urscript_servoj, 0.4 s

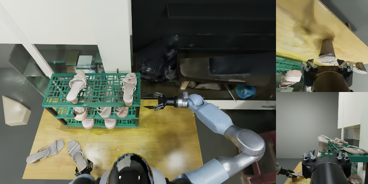R joints -131 -30 82 93 99 24 -60, 460 -58 484, 0 100 0, 100 0 1, 69. L joints 115 -39 -3 -126 138 31 71, 160 380 69, 63 51 -59, -64 77 -1, 86. Camera 22 -17 1361, 49 0 -87, 1 -100 1
servoj([-2.2839, -0.5283, 1.4320, 1.6262, 1.7202, 0.4106, -1.0510]) # right
rq_move(85) # right
servoj([2.0132, -0.6849, -0.0469, -2.1906, 2.4074, 0.5495, 1.2439]) # left
rq_move(43) # left

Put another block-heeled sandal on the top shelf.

rq_move(83) # right
servoj([2.0095, -0.7491, -0.1498, -2.1327, 2.3406, 0.4902, 1.1354]) # left
rq_move(42) # left
